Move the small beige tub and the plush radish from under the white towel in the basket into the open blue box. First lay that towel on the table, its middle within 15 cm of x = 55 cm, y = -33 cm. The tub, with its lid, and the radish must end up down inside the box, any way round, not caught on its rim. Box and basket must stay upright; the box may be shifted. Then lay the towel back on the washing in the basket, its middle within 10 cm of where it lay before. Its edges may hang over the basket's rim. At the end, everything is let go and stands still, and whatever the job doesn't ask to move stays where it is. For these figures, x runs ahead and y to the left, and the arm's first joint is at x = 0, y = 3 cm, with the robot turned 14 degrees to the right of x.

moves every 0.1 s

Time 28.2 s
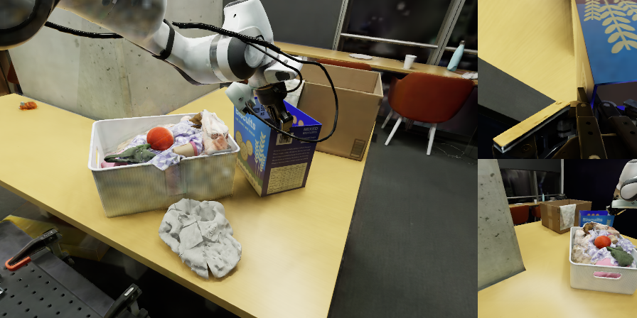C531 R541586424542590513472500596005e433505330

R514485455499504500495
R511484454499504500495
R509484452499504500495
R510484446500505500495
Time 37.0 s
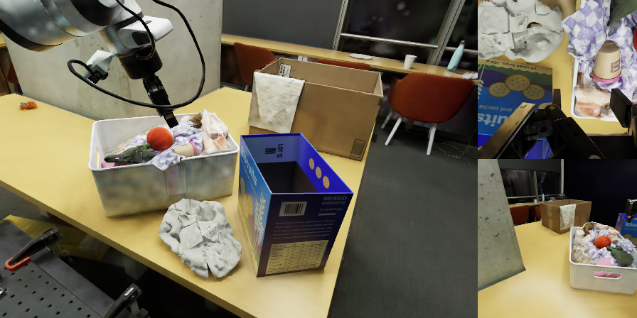C531 R466570402534593512462502593055e398460297

R487505522500500503505
R489505520501500503505
R489505519501500503500
R489505518501501503500
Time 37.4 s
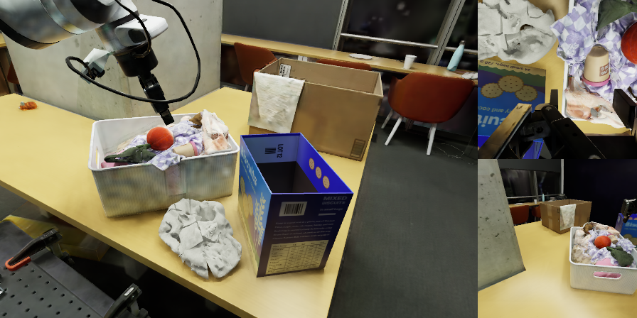C531 R463570405534593512461502592060e398461298

R489505517501501503500
R489505517501501503500
R490505517501501503500
R492505515501501503500
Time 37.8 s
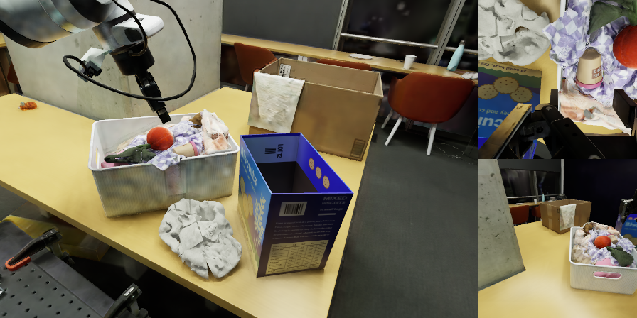C531 R461570407534593513460502592060e398461299

R494505513501501503500
R495505511501501503500
R496505510501501503500
R496505510501501503500
R496505510501501503500
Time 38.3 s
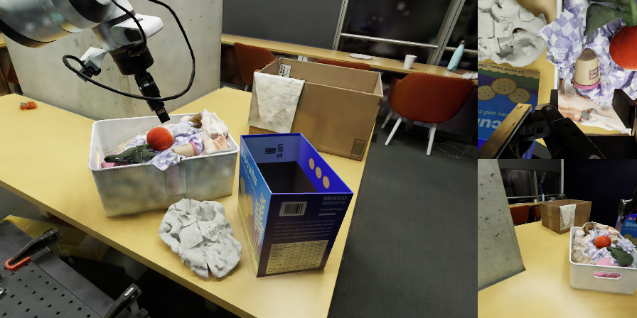C531 R460570408533593513460501592060e398461300

R497504509
R499503507
R501502504
hold
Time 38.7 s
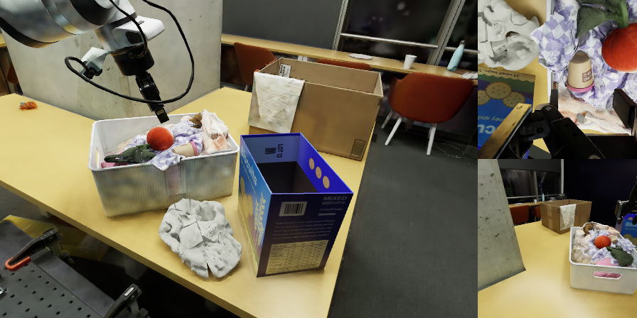C531 R459571411532594513461500592060e398462302

R502499499
R501498498
R501498497
R501499497
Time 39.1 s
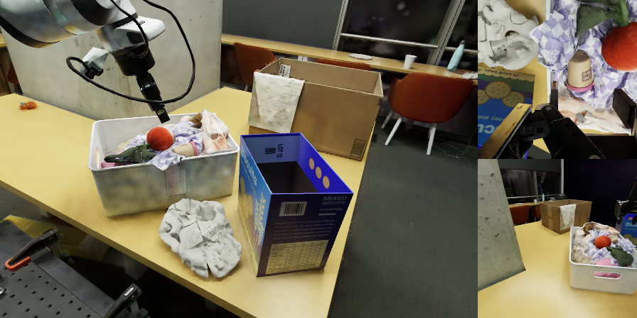C531 R460571411532594513461500592060e399462302

R500499497
R499499498
R498499498
R498499498
R499499498
R499499498
R499499498
R499499498
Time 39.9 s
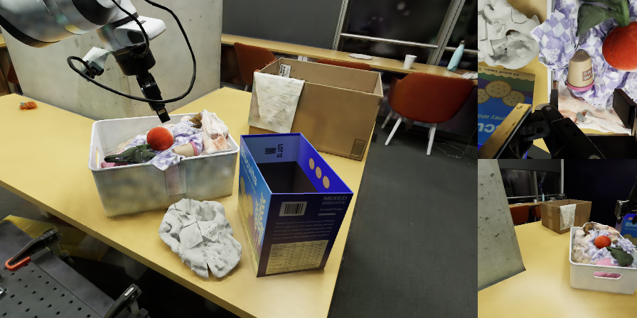C531 R460571411532594513461500592060e399462302

R499500498
hold
hold
hold
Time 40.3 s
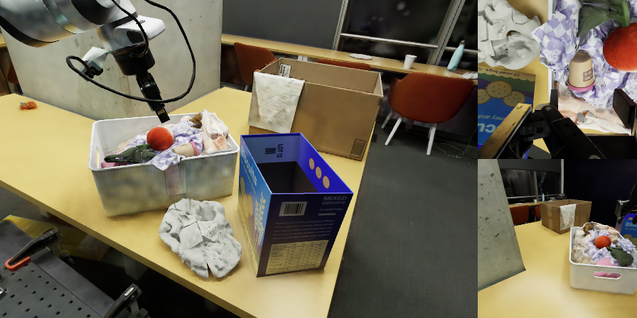C531 R460571410532594513461500592060e399462301

hold
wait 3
R504511504
R507522507500498500500
R512536511500497500500
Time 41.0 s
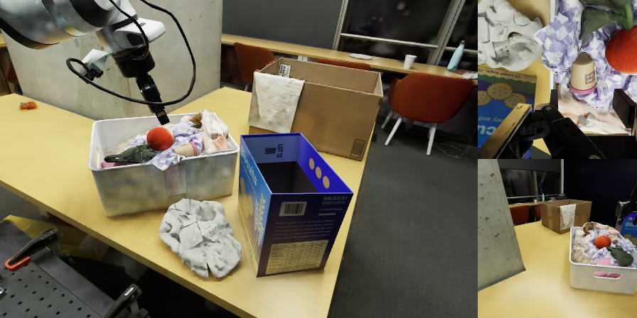C531 R460573410531594513460501592060e399462302

R516546516501496500500
R516545517501496500500
R517544518501496499500
R516538519501496499500
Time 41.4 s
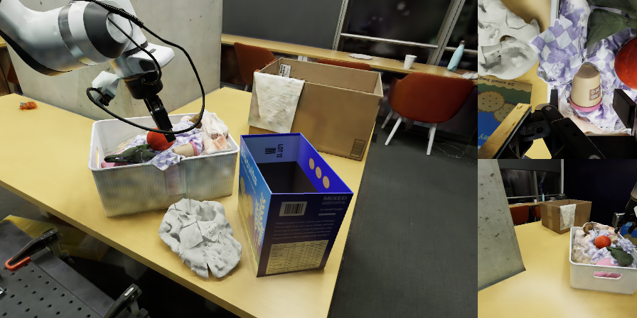C531 R463585411530594514457500590060e402466309

R514529518501497499500
R514525517
R513522516
R513520516
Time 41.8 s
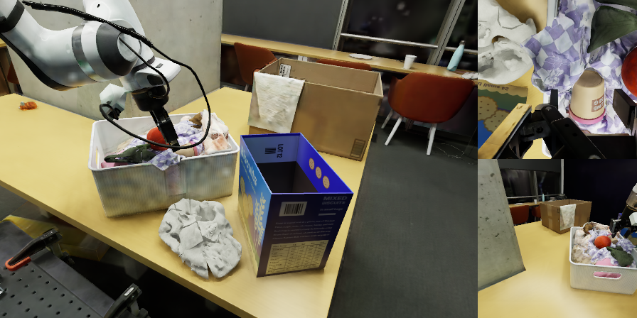C531 R465592413529595514456500590060e405469313

R512518515
R511516514
R510515513
R510515512
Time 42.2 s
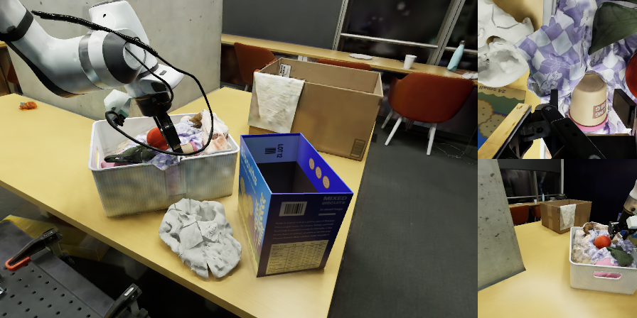C531 R466596414529595514456500590060e406471316

R510514512
R511515512
R510512512
R510510511501499498460
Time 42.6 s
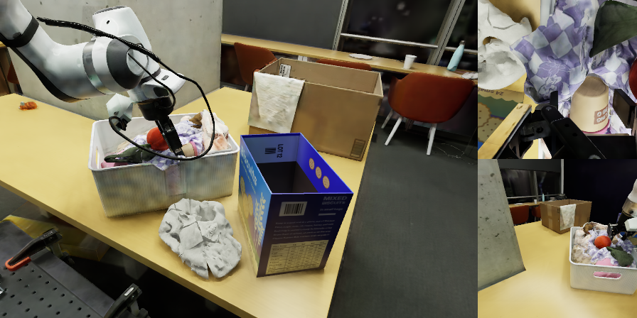C531 R467598414529595514456500590058e407472317

R509507510501499498460
R508506509501499498460
R508505509500499498460
R507506507500499498462
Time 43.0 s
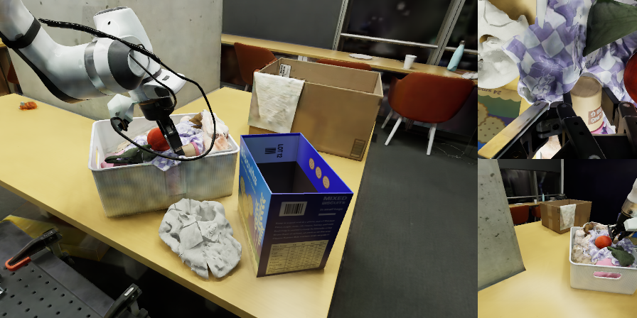C531 R467598415529595515456499590036e407473318

R507506506500499498464
R506506505500499498464
R505505504500499498464
R503505503
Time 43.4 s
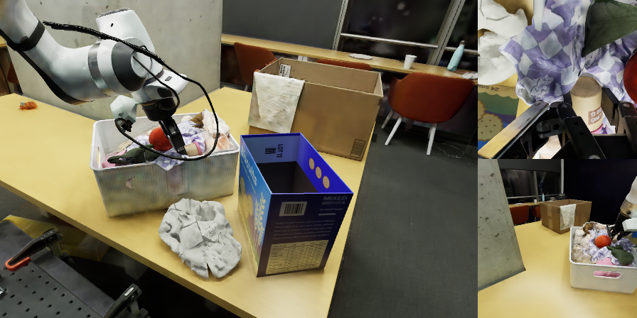C531 R469599417530594516455499589036e408474319

R501504501
R500504500
R499503499
R499503499
R498503499
R498503499
R498503499
R498503499
R498503499
R498503499
R498503499
R498503499
R498503499
R498503499
R498503499
R498503499
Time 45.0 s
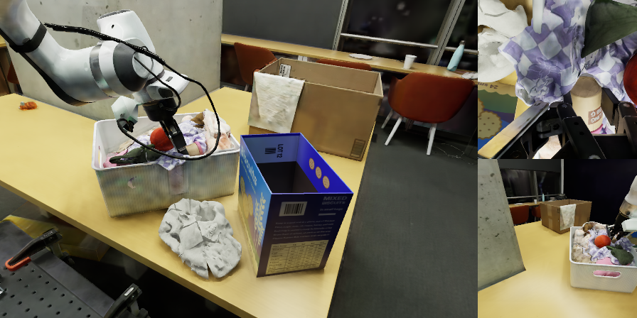C531 R469599417530594516454500589036e408474319

R498503499500501500520
R498503499500501500520
R498503499500501500520
R498501499500501500513
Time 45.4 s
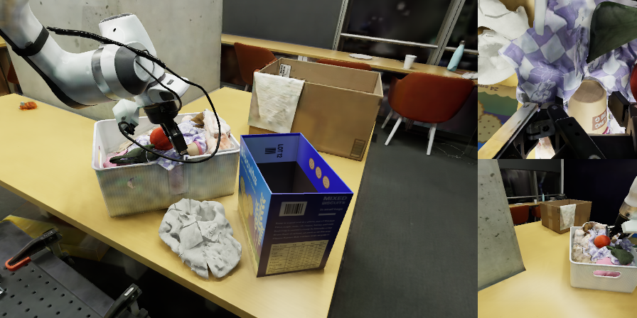C531 R470601417530594515454500589053e408475320

R497496500
R496493501
R496493500
R496494498
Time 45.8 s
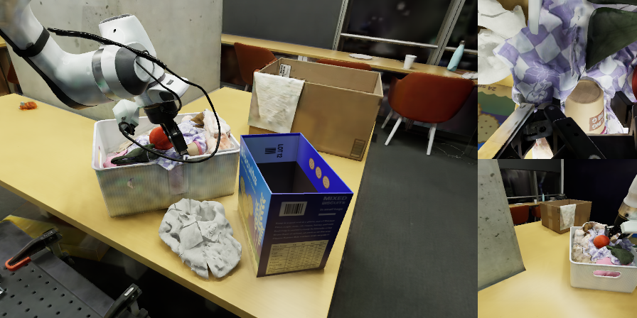C531 R469601418531594516454500589056e408475321

R497495497
R498496496
R499498495
R498499494
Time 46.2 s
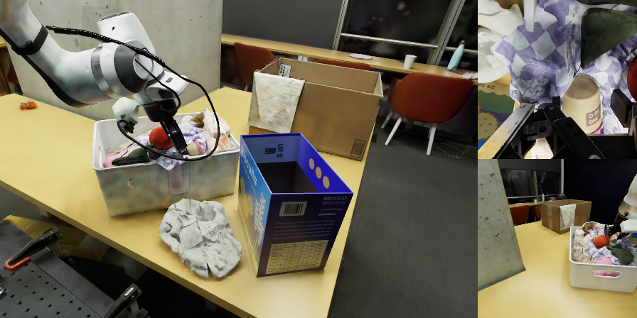C531 R469600418531594516455499589056e408475320

R501502495
R503503497
R506504500
R508505502
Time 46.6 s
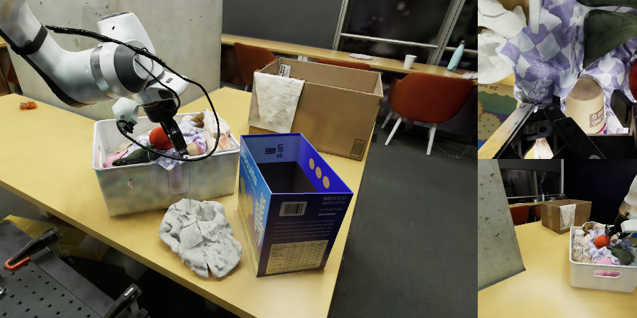C531 R469600417531594516455500589056e408475320

R509507504
R509507505
R508507505499499501460
R508507505500499501460
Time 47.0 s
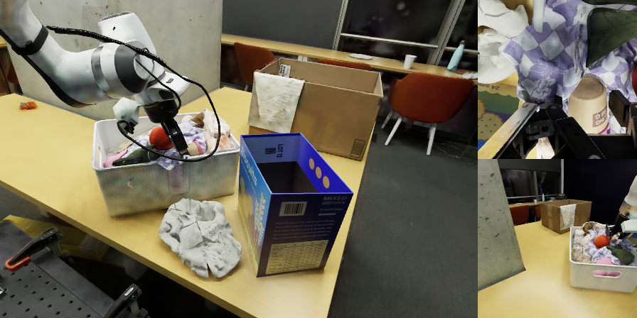C531 R470600417531594515456500590048e408475320

R508507506500499501460
R507507506500499501460
R507507506500499501460
R506507506500499501460
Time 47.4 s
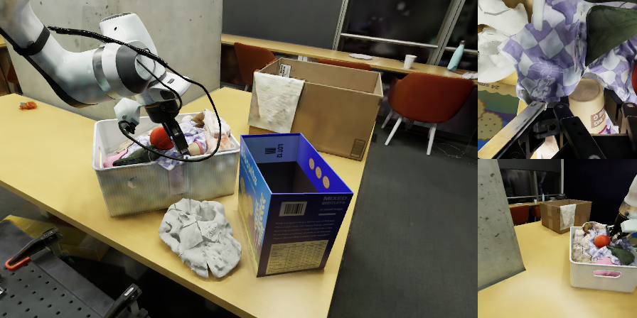C531 R471600417531594515456500590041e408475320

R505506505500499501460
R504506504
R501505503
R499505501
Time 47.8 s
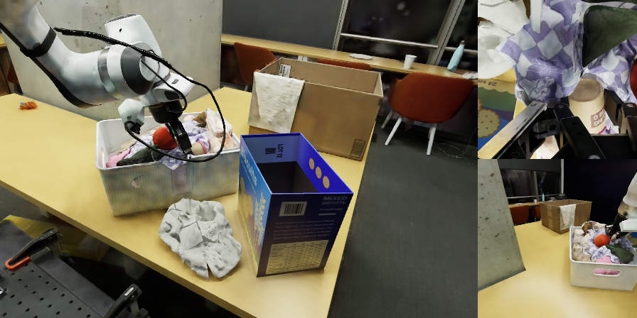C531 R472600418531594516455500589041e409476321

R498504500
R497504499
R497504499
R497504499
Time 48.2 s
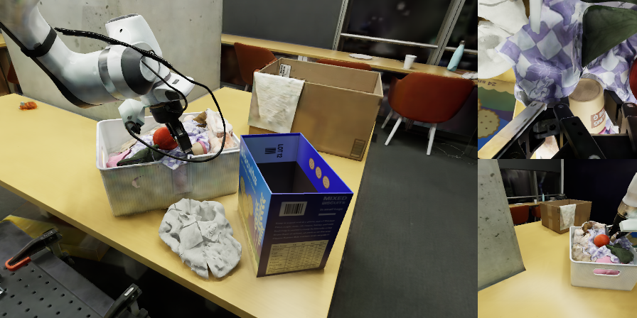C531 R472601419531594516455500589041e409476321

R497504499
R497504499
R497504499
R498504499
R498504499
R498504499
R498504499
R498504499
R498504499
R498504499
R495503498
R492503496
R490503495
R488503494
R488492494
R488481494
R492461491499501502490
R496440489498503503490
